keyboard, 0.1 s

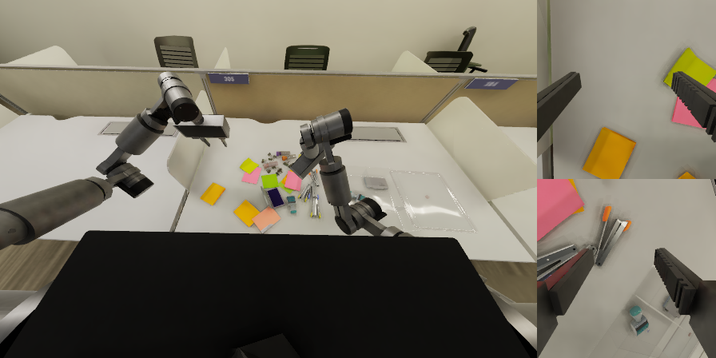R 195 497 383, 35 86 38, 67 -51 53, 46. L -222 466 475, 1 94 33, 100 0 -2, 68. Base. Head 0 58. Camera 637, 0 84 54, 100 0 0

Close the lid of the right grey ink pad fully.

R> a21 s3 i2 j2 x2
